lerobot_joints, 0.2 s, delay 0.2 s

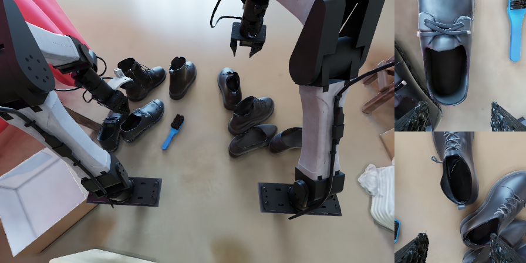R joints 17 131 126 -76 2 24, 460 -107 284, 16 1 -99, -12 -99 -3, 53. L joints 22 106 62 -50 11 51, 285 328 176, 1 -20 -98, -49 -85 17, 54. Camera -73 9 705, 46 6 -89, 5 -100 -4
{"right_j1.pos": 17.5, "right_j2.pos": 131.2, "right_j3.pos": 126.4, "right_j4.pos": -75.9, "right_j5.pos": 2.2, "right_j6.pos": 24.1, "right_grip.pos": 56, "left_j1.pos": 21.8, "left_j2.pos": 105.8, "left_j3.pos": 62.4, "left_j4.pos": -50.1, "left_j5.pos": 10.8, "left_j6.pos": 50.8, "left_grip.pos": 57}

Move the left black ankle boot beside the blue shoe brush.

{"right_j1.pos": 19.4, "right_j2.pos": 145.0, "right_j3.pos": 134.1, "right_j4.pos": -72.0, "right_j5.pos": 1.5, "right_j6.pos": 27.1, "right_grip.pos": 55, "left_j1.pos": 21.6, "left_j2.pos": 107.9, "left_j3.pos": 60.7, "left_j4.pos": -48.7, "left_j5.pos": 12.3, "left_j6.pos": 51.5, "left_grip.pos": 56}
